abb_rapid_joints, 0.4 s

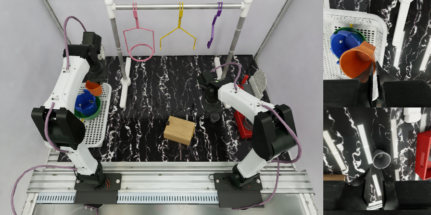R joints 22 98 71 -51 19 25, 312 -220 86, 32 -23 -92, -12 -97 20, 18. L joints -5 104 107 -68 -10 -8, 396 303 216, 44 14 -89, 12 -99 -10, 4. Camera -119 10 850, 51 2 -86, 0 -100 -2
T_ROB_R: MoveAbsJ [22.1,97.5,70.7,-50.8,19.5,25.1], vmax, fine, tool0;
T_ROB_R: g_MoveTo 17.9;
T_ROB_L: MoveAbsJ [-4.7,103.9,107.4,-68.2,-10.0,-8.4], vmax, fine, tool0;
T_ROB_L: g_MoveTo 4.0;

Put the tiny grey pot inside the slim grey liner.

T_ROB_R: g_MoveTo 17.6;
T_ROB_L: MoveAbsJ [4.2,102.5,107.1,-68.9,-11.9,-13.7], vmax, fine, tool0;
T_ROB_L: g_MoveTo 0.0;
